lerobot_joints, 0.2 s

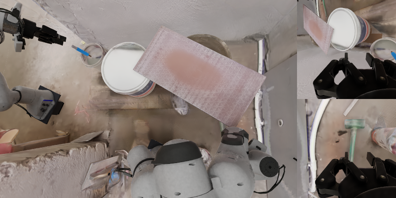R joints -26 12 -30 -151 17 159 -102, 214 -831 153, -2 2 -100, -50 86 3, 59. L joints -36 -34 5 -149 -35 140 -28, 376 173 507, 20 -60 -78, -24 74 -63, 56. Camera 232 -503 1150, 7 24 -97, 40 -90 -19
{"right_j1.pos": -25.5, "right_j2.pos": 11.8, "right_j3.pos": -30.0, "right_j4.pos": -151.4, "right_j5.pos": 16.5, "right_j6.pos": 159.3, "right_j7.pos": -102.0, "right_grip.pos": 66, "left_j1.pos": -36.2, "left_j2.pos": -34.3, "left_j3.pos": 5.3, "left_j4.pos": -148.6, "left_j5.pos": -34.7, "left_j6.pos": 140.3, "left_j7.pos": -28.1, "left_grip.pos": 63}

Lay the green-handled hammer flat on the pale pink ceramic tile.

{"right_j1.pos": -25.5, "right_j2.pos": 11.8, "right_j3.pos": -29.9, "right_j4.pos": -151.4, "right_j5.pos": 16.5, "right_j6.pos": 159.3, "right_j7.pos": -102.0, "right_grip.pos": 67, "left_j1.pos": -36.5, "left_j2.pos": -35.0, "left_j3.pos": 5.5, "left_j4.pos": -149.2, "left_j5.pos": -35.2, "left_j6.pos": 140.6, "left_j7.pos": -28.0, "left_grip.pos": 63}
